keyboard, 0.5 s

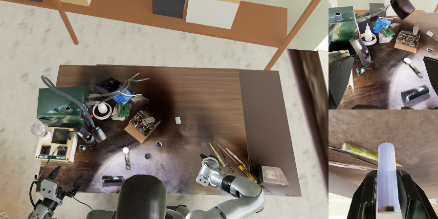R 218 1080 237, 25 87 42, -87 1 49, 19. L -317 927 154, 35 27 90, 93 -5 -35, 82. Camera 1145, 1 92 40, 100 -2 0

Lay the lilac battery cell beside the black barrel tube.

R> d1 r9 x11
